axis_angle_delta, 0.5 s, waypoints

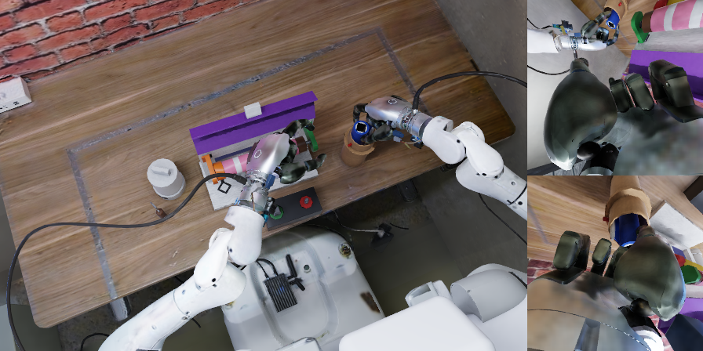R 455 -266 178, 9 57 -82, -99 16 0, 36, tips 41 -138 241, 41 -187 242, 32 -140 150, 53 -143 142, 67 -149 120. L 403 -85 380, -2 -91 -41, 100 -4 4, 56, tips -12 134 241, -11 202 239, 4 149 142, 22 153 132, 41 163 118. Camera 101 162 1357, 28 -12 -95, -39 -92 0

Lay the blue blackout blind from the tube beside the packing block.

right position: -1.4 1.5 19.6; rotation: 0.90 -0.27 0.33 3.3; gripper: 0.0; thumb: 0.0 0.0 0.0; index: 0.0 0.1 0.0
left position: -0.6 -1.0 -0.3; rotation: -1.00 0.05 -0.02 1.8; gripper: 5.9; thumb: 0.0 0.1 0.0; index: 0.0 0.0 0.0
